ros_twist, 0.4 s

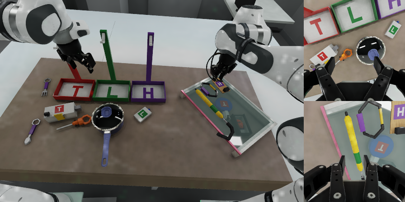R 595 -357 254, -7 -1 -100, 33 -94 -2, 38. L 510 297 336, 6 -7 -100, -28 -96 5, 83. Camera 5 0 851, 57 -2 -82, 4 -100 5

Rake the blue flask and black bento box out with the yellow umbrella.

right_twist: {linear: {x: 0.045, y: 0.043, z: -0.090}, angular: {x: 0.00, y: 0.03, z: 0.18}}
right_gripper: {position: 0.038}
left_twist: {linear: {x: -0.011, y: -0.083, z: -0.085}, angular: {x: -0.04, y: -0.11, z: -0.14}}
left_gripper: {position: 0.082}
